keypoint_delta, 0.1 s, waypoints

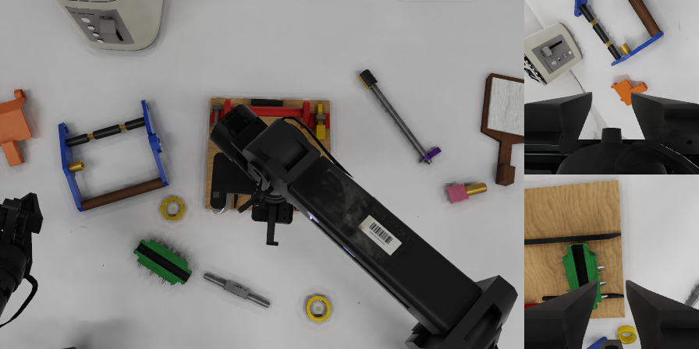R 24 671 132, 1 100 3, -10 3 -99, 32. L -326 588 89, -9 64 76, -43 66 -61, 46. Camera 759, 0 97 24, 100 0 0

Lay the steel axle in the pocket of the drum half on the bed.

R484505468495499499489500509 L501500501497503496500497502
